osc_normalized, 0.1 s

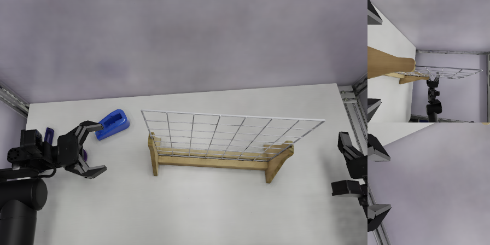R 336 -427 205, 100 -4 0, -1 -35 94, 70. L 378 204 167, 8 -100 -5, -100 -8 3, 107. Camera 161 35 816, 37 -4 -93, -12 -99 0

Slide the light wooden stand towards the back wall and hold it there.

[0.002, 0.004, 0.001, -0.072, -0.003, 0.005, -0.31, 0.004, -0.022, -0.003, -0.014, -0.011, -0.055, -1.00]
